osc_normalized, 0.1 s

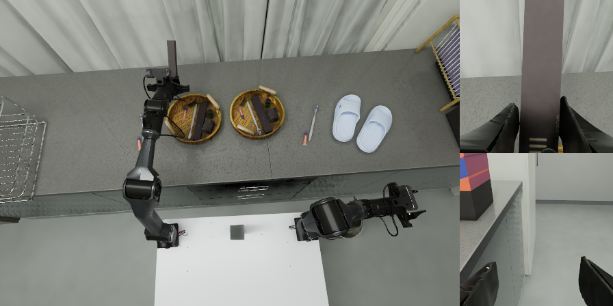R 52 -640 121, 9 -99 -11, -100 -9 0, 59. L 561 208 216, 88 -11 -46, -12 -99 1, 27. Camera -43 -8 1017, 33 2 -94, -5 -100 -3

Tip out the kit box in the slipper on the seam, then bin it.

[0.000, 0.000, 0.000, 0.000, 0.000, 0.000, -0.20, -0.148, -0.153, 0.049, -0.012, -0.059, -0.092, 0.50]
